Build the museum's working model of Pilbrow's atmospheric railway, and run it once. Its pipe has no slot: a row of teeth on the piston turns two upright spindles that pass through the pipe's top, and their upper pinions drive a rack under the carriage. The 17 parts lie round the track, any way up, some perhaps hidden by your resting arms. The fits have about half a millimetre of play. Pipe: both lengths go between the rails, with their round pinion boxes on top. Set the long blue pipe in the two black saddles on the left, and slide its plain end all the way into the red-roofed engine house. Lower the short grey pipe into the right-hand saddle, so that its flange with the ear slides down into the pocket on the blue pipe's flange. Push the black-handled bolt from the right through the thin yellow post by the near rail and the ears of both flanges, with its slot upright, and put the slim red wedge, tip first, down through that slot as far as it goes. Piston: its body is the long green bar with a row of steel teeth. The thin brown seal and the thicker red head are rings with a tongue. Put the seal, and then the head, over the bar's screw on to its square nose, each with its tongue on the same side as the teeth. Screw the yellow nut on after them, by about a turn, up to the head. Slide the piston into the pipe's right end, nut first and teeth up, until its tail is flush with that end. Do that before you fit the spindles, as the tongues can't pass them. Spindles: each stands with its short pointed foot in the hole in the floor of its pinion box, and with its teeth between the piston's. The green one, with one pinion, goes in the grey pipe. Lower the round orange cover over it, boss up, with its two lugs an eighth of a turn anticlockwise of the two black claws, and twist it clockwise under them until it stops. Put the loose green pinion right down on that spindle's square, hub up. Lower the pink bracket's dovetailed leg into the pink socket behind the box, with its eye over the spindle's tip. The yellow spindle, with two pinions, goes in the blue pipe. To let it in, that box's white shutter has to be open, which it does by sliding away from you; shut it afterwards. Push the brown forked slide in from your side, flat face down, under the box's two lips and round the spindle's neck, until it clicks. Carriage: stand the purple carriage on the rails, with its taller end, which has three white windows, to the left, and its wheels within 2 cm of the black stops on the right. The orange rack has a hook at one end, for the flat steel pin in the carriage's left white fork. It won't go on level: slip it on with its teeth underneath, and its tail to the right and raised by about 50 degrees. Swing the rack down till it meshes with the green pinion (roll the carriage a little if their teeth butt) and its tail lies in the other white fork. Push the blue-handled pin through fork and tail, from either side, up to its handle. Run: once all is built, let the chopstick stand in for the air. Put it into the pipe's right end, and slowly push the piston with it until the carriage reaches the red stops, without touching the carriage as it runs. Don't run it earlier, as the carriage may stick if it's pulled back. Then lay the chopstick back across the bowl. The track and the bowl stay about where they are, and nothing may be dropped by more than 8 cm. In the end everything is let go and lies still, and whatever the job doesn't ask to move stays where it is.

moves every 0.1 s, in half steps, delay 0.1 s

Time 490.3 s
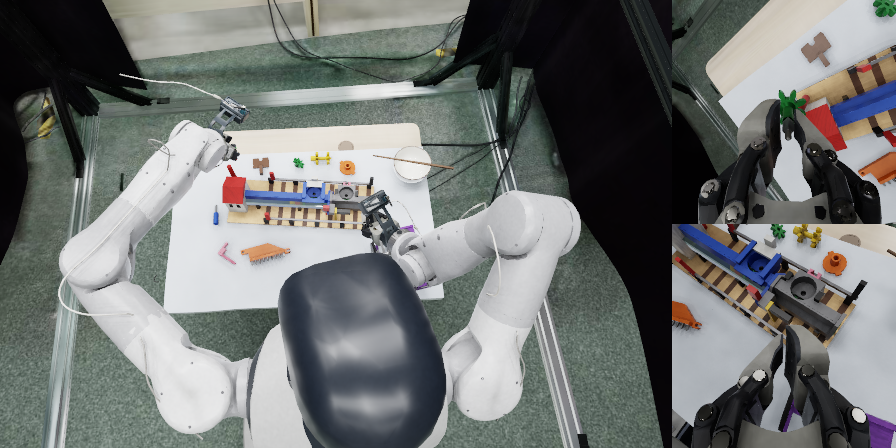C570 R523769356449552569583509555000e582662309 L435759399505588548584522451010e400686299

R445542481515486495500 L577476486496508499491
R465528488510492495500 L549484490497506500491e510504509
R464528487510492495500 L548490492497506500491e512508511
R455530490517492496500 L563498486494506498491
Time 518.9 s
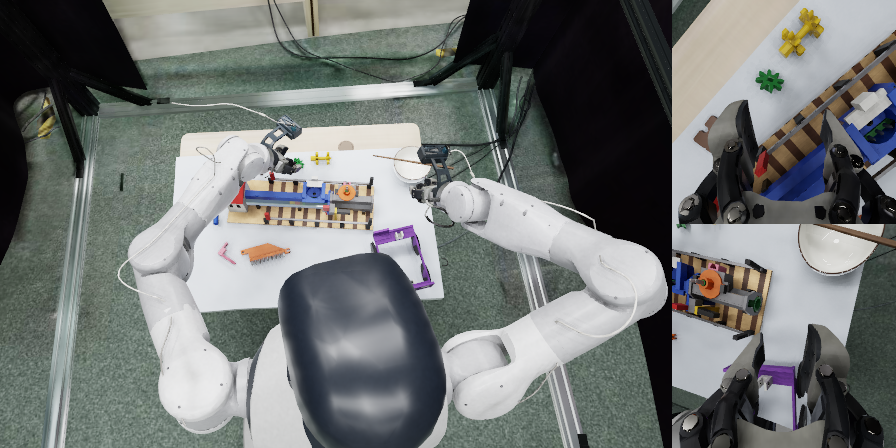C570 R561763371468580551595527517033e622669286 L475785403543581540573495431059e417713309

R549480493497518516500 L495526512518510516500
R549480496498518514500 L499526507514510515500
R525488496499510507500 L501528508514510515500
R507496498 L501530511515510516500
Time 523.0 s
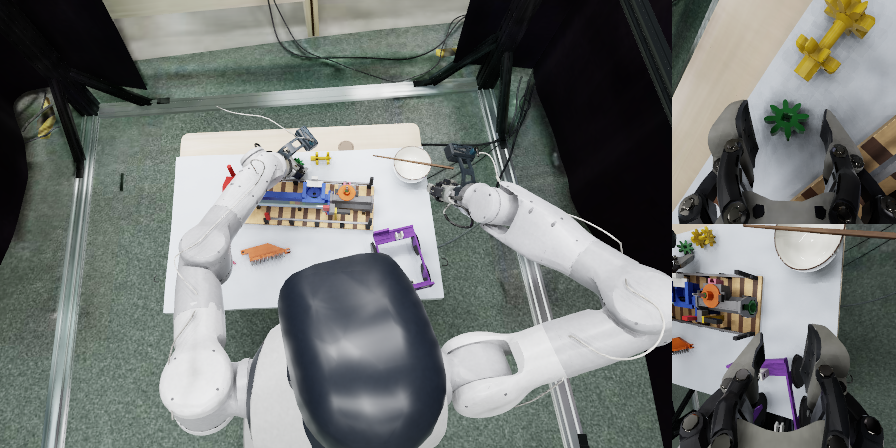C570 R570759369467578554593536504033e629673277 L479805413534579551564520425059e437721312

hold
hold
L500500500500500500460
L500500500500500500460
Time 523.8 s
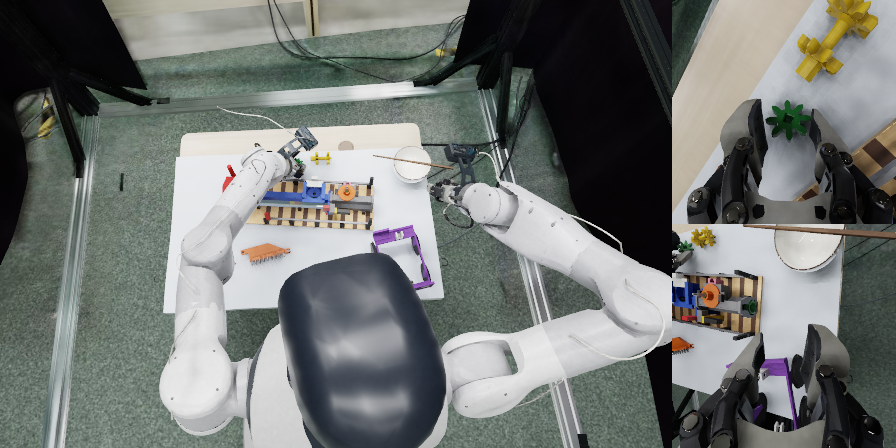C570 R570759369467578554593536504033e629673277 L479805413534579551564520426039e437722312

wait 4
L500488497
L501474496
L501464499
L503460500
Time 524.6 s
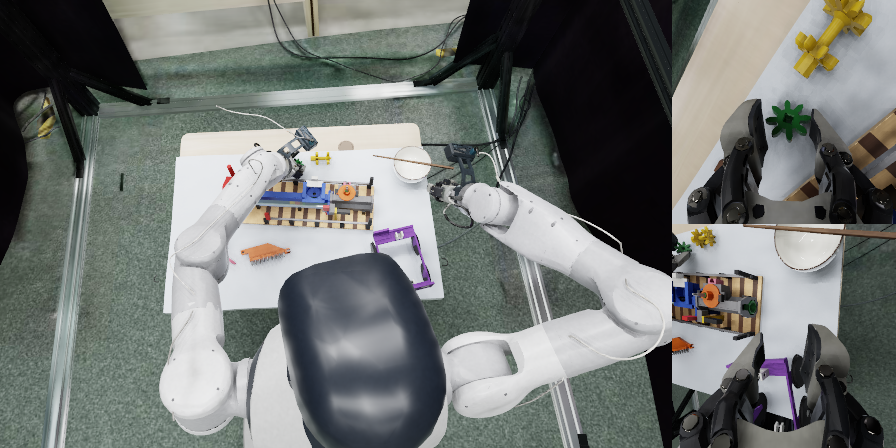C570 R570759369467578554593536504033e629673277 L478803412534580550564520426039e434720312

L503476500
L503488503
L500494503
L499496501
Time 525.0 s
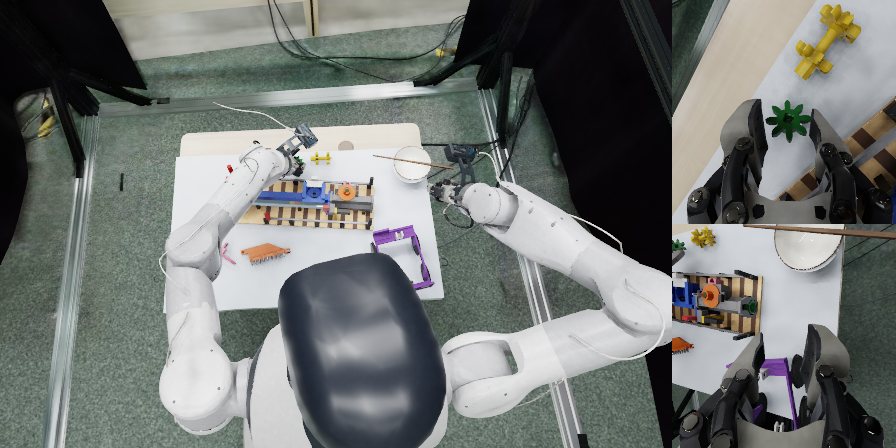C570 R570759369467578554593536504033e629673277 L479800412534579550564520425039e431719312

L500496503
L500496503
L500496503
L500496503
L500496503
L500496503
L500496503
L500496503
L501496501
L500496500
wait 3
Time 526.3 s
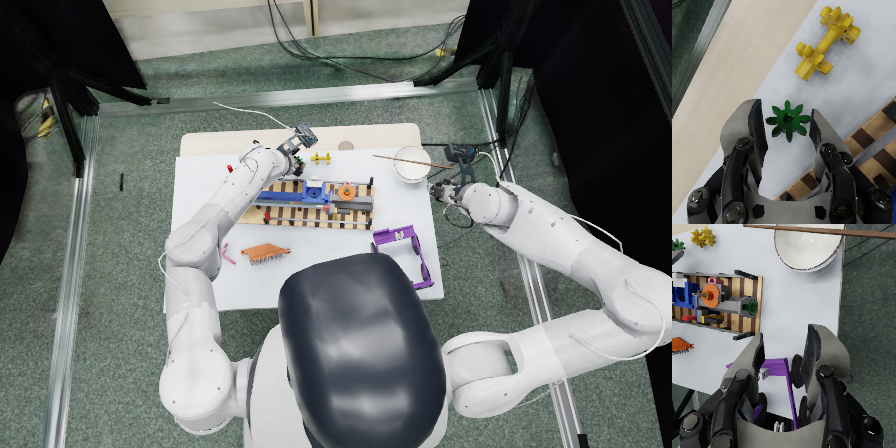C570 R570759369467578554593536504033e629673277 L479799412534579551564520425039e431718312

hold
R469498499507502507495 L501486499499496499490
R439496497515504513495 L504474496496494496490
R426498490515502516500 L507468495495496493490
R426498490514500515500 L509472492492494491490
R424496492515500516500 L509478490488488487490
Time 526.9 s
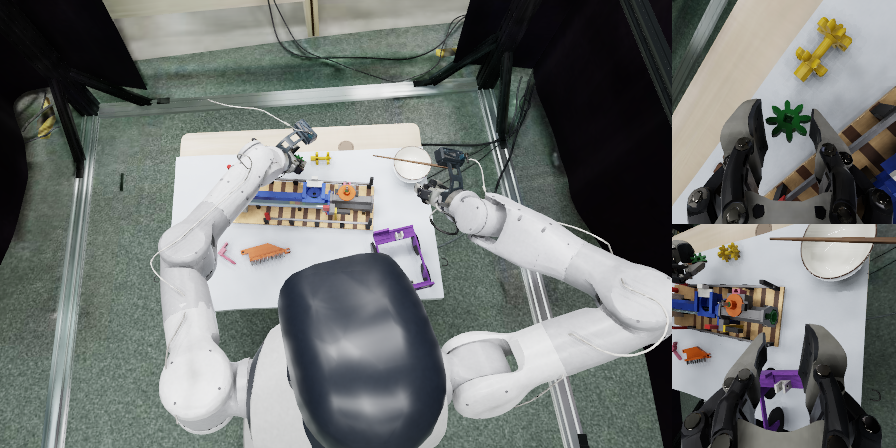C570 R560758369463569562590543506029e630676279 L479795411535580549567515427039e428717312

R426498490515502516500 L511480488486488485490
R424500489514502518500 L509480487485488487490
R421498489514500518500 L510480485485486487490
R424498489512500516500 L513480488486486485490
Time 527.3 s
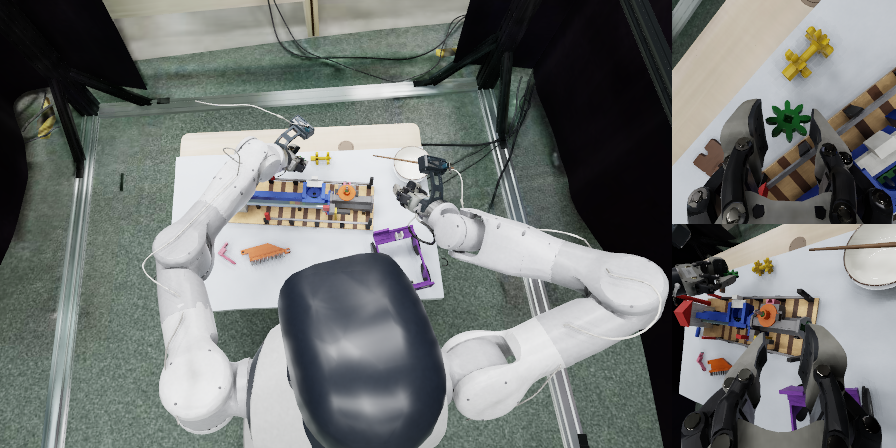C570 R545756369457556571585553510029e628680286 L481791408538581544575501433039e426716312

R424500489514500515500 L513482485485486487490
R423500490515498516500 L512484484482486487490
R424502489512498516500 L512484484485488487490
R424502492512500516500 L510484485485488487490
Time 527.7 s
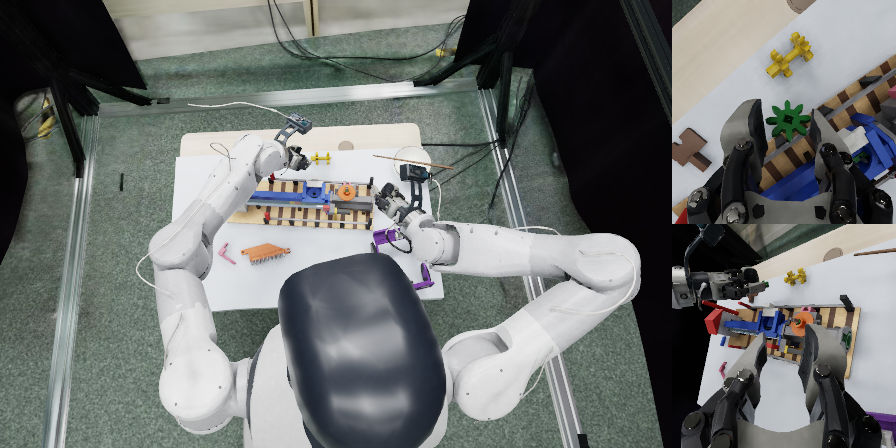C570 R530755368452542577578560516029e622684297 L484787405542582538580486442039e425715312

R422500495514500518500 L510486482482486487490
R428502497514500515500 L512486484484486488490
R431504506512500513500 L514484481479484487490
R430504513512498513500 L516480476476482484490
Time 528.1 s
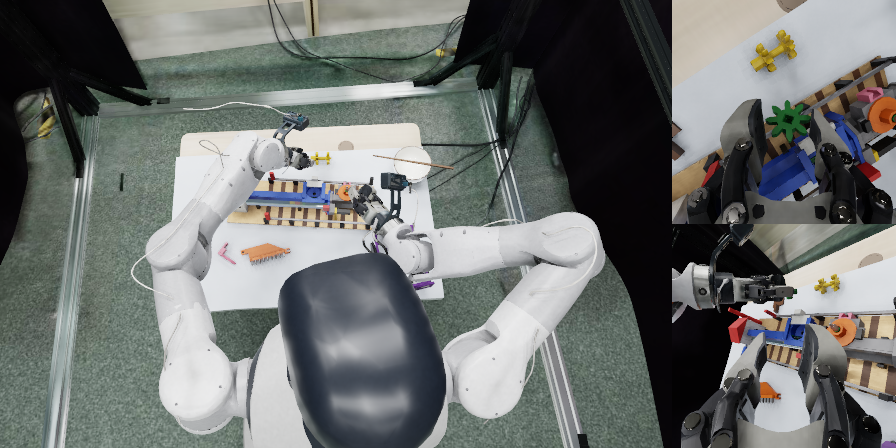C570 R516755367449528581571567522029e612690308 L486783401546582533584471454039e424715311

R449506521508498509500 L518476476475480483490
R468510530 L518476476474480485490
R486504522 L518478476474480487490
R495500509 L518476476474480487490
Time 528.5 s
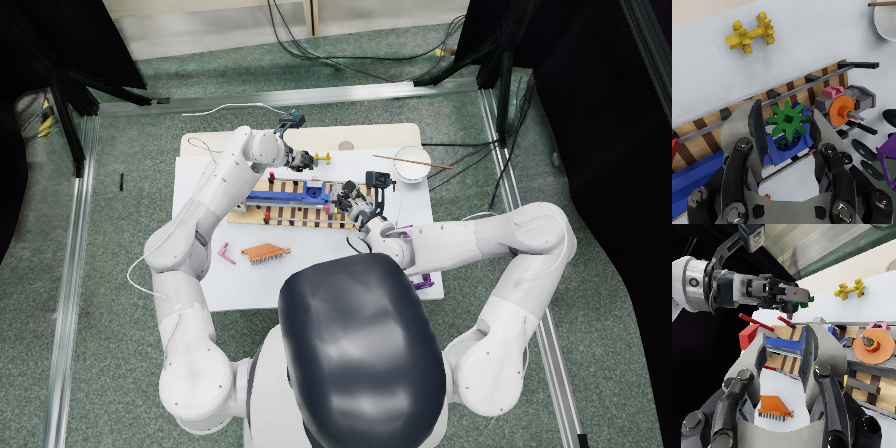C570 R507756372447522582568569525029e604694315 L490778397551582524585455474039e424715311

L521474476472482486490
L520474478472482486490e508510499
L519474479472480489490e508510499
L521476476471480488490
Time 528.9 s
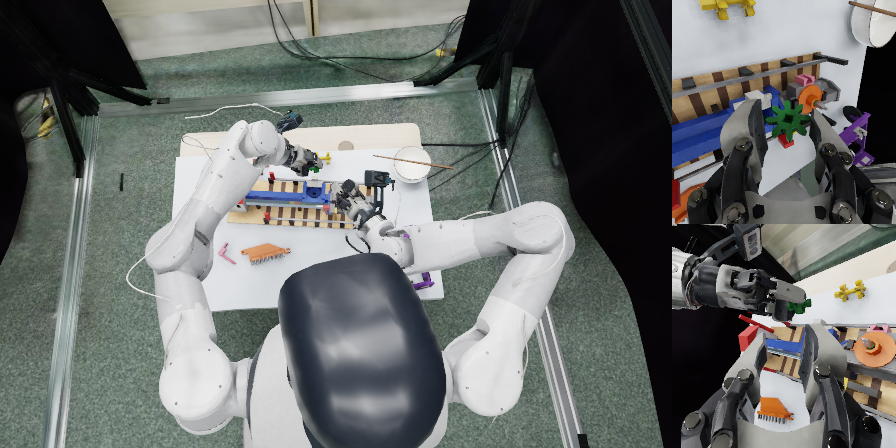C570 R507756372447522582568569525029e603694315 L493772392556582515583444497039e425716311

L521476473471482490490
L518478476471480490490
L520474478471480490490
L520474478470482492490
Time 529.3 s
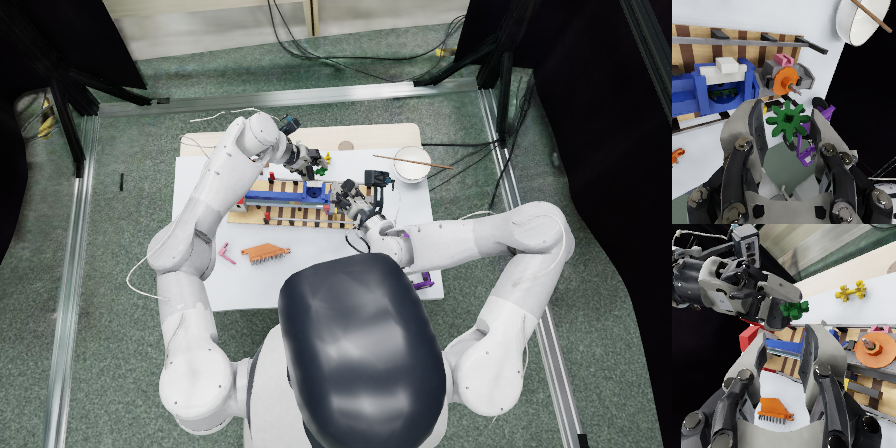C570 R506756372447522582567569525029e603694315 L497767386560580506577440522039e426716312

L519478479473484495490
L515480484477486496490
L510484485481490497490
L507490493491494498490
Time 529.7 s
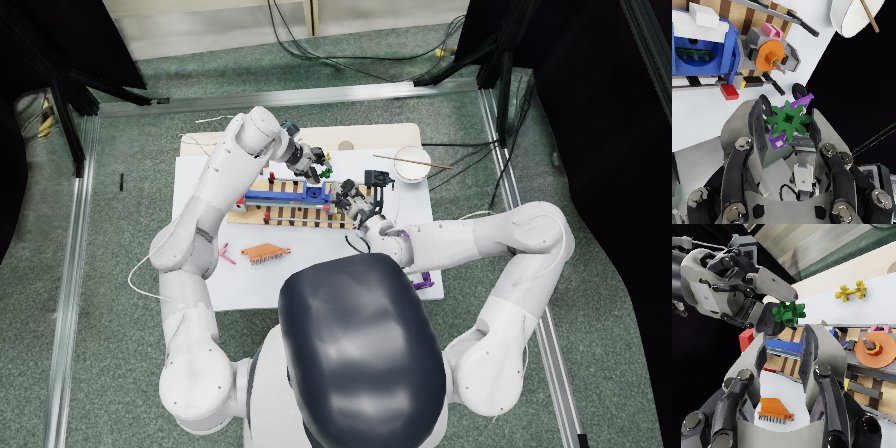C570 R506756372447522582567569525029e603694315 L500763382563577498571443542039e427715312

L505494497493496499490
L507494493489494498490e499482504
L508492491487492499490e496480504
L498496493489492503490
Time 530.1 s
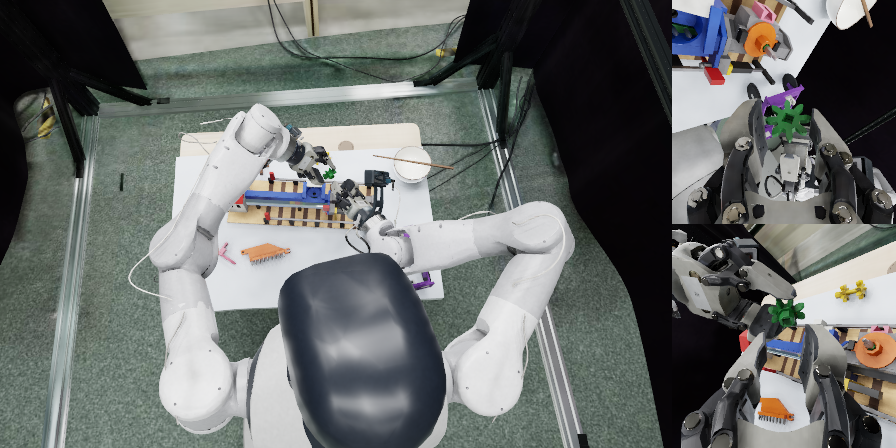C570 R506756372447522582567569525029e603694315 L503760380565575494567445550039e427714313

L502494491489494501490
L502496494493496499490
hold
hold
